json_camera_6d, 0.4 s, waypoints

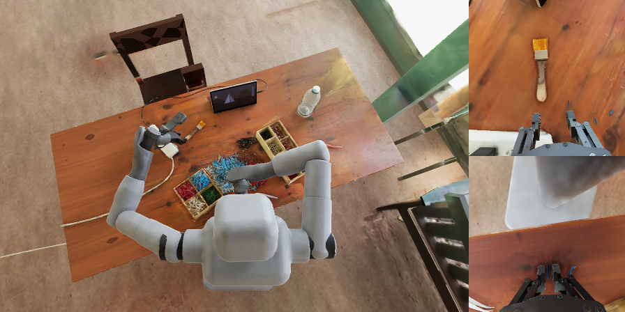R 41 251 1244, 7 59 81, -97 24 -8, 10. L -259 -94 1251, 32 -10 94, 77 61 -20, 37. Camera 1271, 0 -31 -95
{"right": {"position": [0.041, 0.251, 1.244], "rotation": [0.239, 0.774, -0.587, -0.968, 0.235, -0.084], "gripper": 0.010}, "left": {"position": [-0.259, -0.094, 1.251], "rotation": [0.552, -0.789, -0.270, 0.770, 0.607, -0.197], "gripper": 0.037}}

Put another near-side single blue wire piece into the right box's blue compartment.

{"right": {"position": [0.042, 0.252, 1.246], "rotation": [0.227, 0.779, -0.584, -0.971, 0.226, -0.076], "gripper": 0.000}, "left": {"position": [-0.259, -0.094, 1.252], "rotation": [0.552, -0.789, -0.271, 0.770, 0.607, -0.198], "gripper": 0.037}}
